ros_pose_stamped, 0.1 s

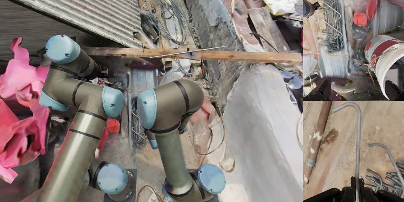R 359 28 -24, 20 -14 -97, -43 87 -22, 6. L 379 279 515, 49 2 -87, -1 100 2, 88. Camera -119 36 1050, 57 1 -82, 0 -100 -1
right_pose: {position: {x: 0.3593, y: 0.0276, z: -0.0235}, orientation: {x: -0.233, y: 0.964, z: -0.092, w: 0.083}}
right_gripper: {position: 0.0063}
left_pose: {position: {x: 0.3787, y: 0.2788, z: 0.5150}, orientation: {x: -0.002, y: 0.968, z: 0.011, w: 0.252}}
left_gripper: {position: 0.0876}

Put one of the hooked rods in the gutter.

right_pose: {position: {x: 0.3254, y: -0.0369, z: -0.0180}, orientation: {x: -0.106, y: 0.982, z: -0.122, w: 0.098}}
right_gripper: {position: 0.0005}
